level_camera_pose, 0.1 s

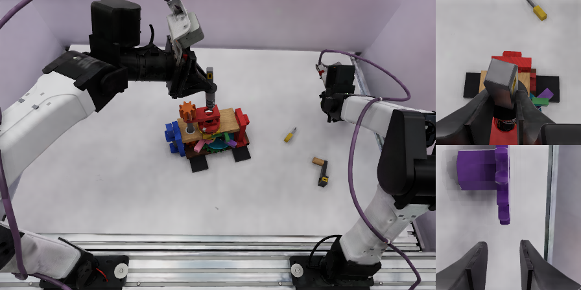R 434 641 454, 57 63 52, 74 -68 1, 22. L -12 409 366, 91 31 28, 30 -1 -95, 16. Camera 704, 3 89 46, 100 -3 0
R608660363557563552574432501022 L497602341591531528530499405016

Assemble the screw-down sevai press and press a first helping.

L497604342590533526528499404000
